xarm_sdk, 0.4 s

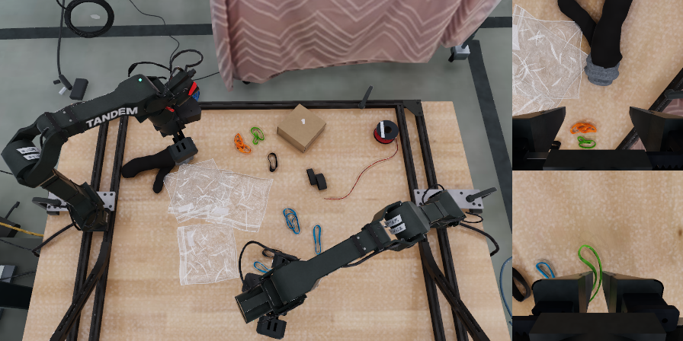R -208 -22 47, -4 8 -100, -96 26 6, 9. L 195 224 143, 11 -12 -99, 89 45 4, 79. Camera -276 23 1043, 38 0 -92, -1 -100 0
right.set_servo_cartesian([-207.7, -21.6, 47.0, 176.6, 3.8, -105.1])
right.set_gripper_position(100)
left.set_servo_cartesian([194.9, 223.5, 143.1, 177.7, 9.2, 116.5])
left.set_gripper_position(841)

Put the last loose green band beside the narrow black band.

right.set_servo_cartesian([-193.1, -7.6, 46.4, 176.3, 3.9, -106.0])
right.set_gripper_position(0)
left.set_servo_cartesian([195.2, 223.8, 142.9, 177.7, 9.2, 116.5])
left.set_gripper_position(850)
